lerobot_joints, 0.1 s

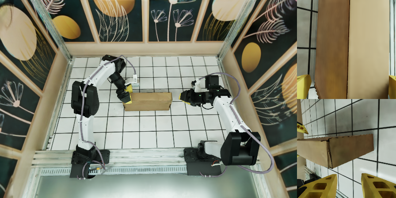R joints 0 71 51 -46 -43 17, 269 -198 171, 33 66 -67, -1 -71 -70, 30. L joints -20 121 105 -87 35 66, 304 90 141, -38 -48 -79, -90 -2 44, 89. Camera -165 5 951, 49 -2 -87, -2 -100 1
{"right_j1.pos": -0.2, "right_j2.pos": 70.6, "right_j3.pos": 51.2, "right_j4.pos": -45.7, "right_j5.pos": -42.5, "right_j6.pos": 16.8, "right_grip.pos": 32, "left_j1.pos": -19.8, "left_j2.pos": 121.5, "left_j3.pos": 105.3, "left_j4.pos": -87.1, "left_j5.pos": 35.4, "left_j6.pos": 65.9, "left_grip.pos": 96}

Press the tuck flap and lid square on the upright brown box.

{"right_j1.pos": -0.2, "right_j2.pos": 70.6, "right_j3.pos": 51.2, "right_j4.pos": -45.7, "right_j5.pos": -42.5, "right_j6.pos": 16.8, "right_grip.pos": 32, "left_j1.pos": -17.7, "left_j2.pos": 112.1, "left_j3.pos": 101.8, "left_j4.pos": -84.2, "left_j5.pos": 36.9, "left_j6.pos": 68.2, "left_grip.pos": 97}
